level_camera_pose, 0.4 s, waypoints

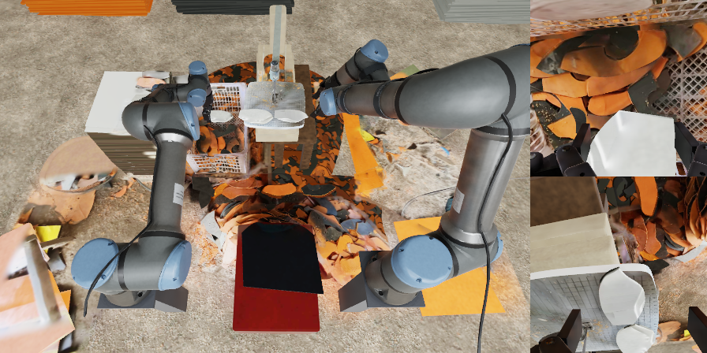R 165 857 775, -49 87 8, -17 0 -99, 87. L -302 1191 1027, -1 100 0, 4 0 100, 72. Camera 936, -1 87 49, 100 2 0
R541714444451587508483500401087 L425798507499600500504500600072

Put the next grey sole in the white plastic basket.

L425797507499600500504500600038
